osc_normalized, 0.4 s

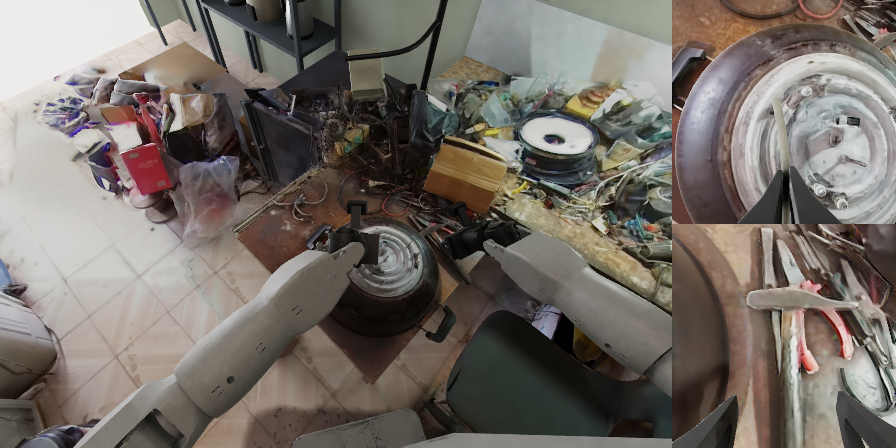R 549 -362 79, 49 12 -86, 25 -97 1, 59. L 525 -80 203, 42 -29 -86, -36 -92 14, 5. Base. Head -12 58. Camera 170 46 915, 52 -10 -85, -22 -98 -2

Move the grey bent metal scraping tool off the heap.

[-0.011, -0.023, -0.045, -0.006, 0.015, 0.002, 0.21, 0.028, 0.027, -0.021, 0.017, -0.012, 0.018, 1.00, 0.000, 0.000, 0.000, 0.000, 0.000]
